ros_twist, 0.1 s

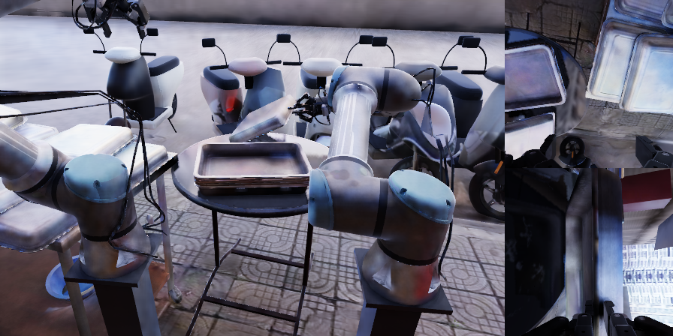R 908 -72 138, 13 96 -24, 7 23 97, 15. L 372 376 514, 48 1 -88, 1 100 2, 88. Camera -578 -60 661, 87 9 -48, 11 -99 0

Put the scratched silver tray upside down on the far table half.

right_twist: {linear: {x: -0.006, y: -0.026, z: -0.053}, angular: {x: 0.03, y: 0.00, z: 0.00}}
right_gripper: {position: 0.000}
left_twist: {linear: {x: 0.000, y: 0.000, z: 0.000}, angular: {x: 0.00, y: 0.00, z: 0.00}}
left_gripper: {position: 0.088}
